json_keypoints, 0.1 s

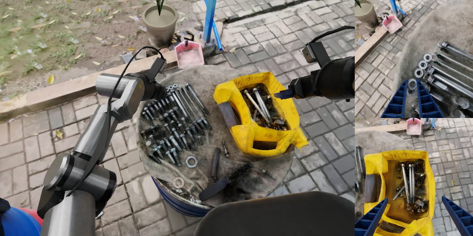R 452 -348 188, 47 5 -88, 12 -99 1, 100. L 625 55 25, 50 -38 -78, -62 -79 -1, 17. Camera 139 51 732, 44 -6 -89, -14 -99 0
{"right": {"points": [395.7, -353.8, 293.8, 444.2, -287.8, 187.4, 459.1, -407.4, 188.3]}, "left": {"points": [565.2, 100.6, 118.3, 613.5, 40.2, 24.8, 636.4, 69.3, 25.1]}}

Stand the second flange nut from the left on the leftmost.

{"right": {"points": [395.6, -354.1, 293.5, 444.2, -287.7, 187.3, 459.2, -407.7, 188.0]}, "left": {"points": [566.6, 101.9, 119.2, 618.3, 45.3, 25.9, 635.0, 66.9, 26.0]}}
